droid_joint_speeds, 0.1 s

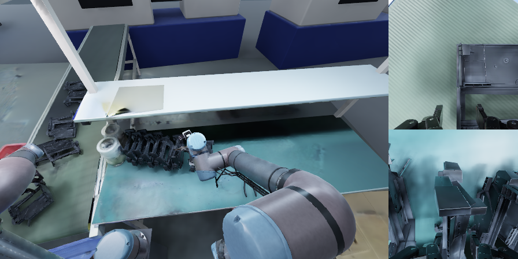R joints 108 -87 131 -158 -94 23, 445 -19 132, 42 5 -91, 8 99 9, 42. L joints 142 -57 91 -119 -95 4, 305 851 53, 3 -11 -99, -76 65 -9, 49. Camera -49 -9 926, 64 -3 -77, -5 -100 0

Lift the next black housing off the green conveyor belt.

[0.00, -0.20, -0.11, 0.31, 0.00, 0.00, 0.52, -0.01, 0.07, 0.05, -0.12, 0.00, -0.01, 0.44]
